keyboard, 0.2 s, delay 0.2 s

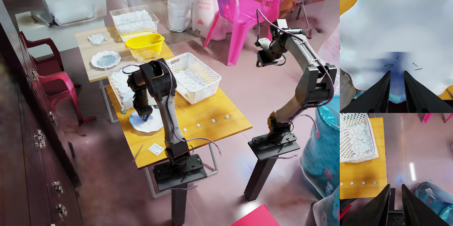R 419 732 1015, -17 87 45, 94 1 34, 23. L -136 973 902, 1 100 -2, 46 -2 -89, 26. Camera 991, 0 72 69, 100 1 0

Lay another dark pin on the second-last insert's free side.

L> f2
